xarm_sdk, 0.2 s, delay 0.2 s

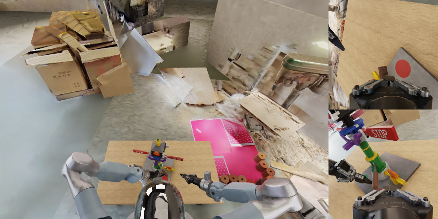R 394 -151 488, 52 67 -53, 52 -74 -42, 0. L 411 -29 432, 26 -65 -71, -26 66 -70, 0. Camera -59 1 1676, 68 -3 -74, -1 -100 2
right.set_servo_cartesian([394.3, -151.3, 487.6, -141.5, -47.1, 4.4])
right.set_gripper_position(0)
left.set_servo_cartesian([411.3, -29.5, 431.9, -135.5, 0.2, -158.2])
left.set_gripper_position(0)

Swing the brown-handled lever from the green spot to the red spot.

right.set_servo_cartesian([394.3, -151.2, 487.5, -141.4, -47.0, 4.3])
left.set_servo_cartesian([408.9, -26.1, 433.5, -135.0, 0.3, -158.2])
